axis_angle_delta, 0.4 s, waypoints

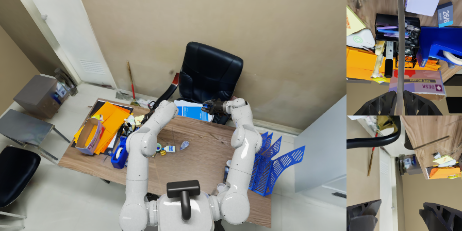R 649 -210 233, 48 74 -48, -81 58 9, 47. L 557 211 220, 12 71 -69, -98 19 2, 6. Camera -91 33 1284, 54 -3 -84, -8 -100 -2

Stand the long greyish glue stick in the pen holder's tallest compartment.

right position: 0.0 0.0 0.0; rotation: 0.02 -0.87 0.49 0.1; gripper: 4.8
left position: 0.2 2.5 1.4; rotation: 0.87 -0.25 0.42 6.0; gripper: 0.0
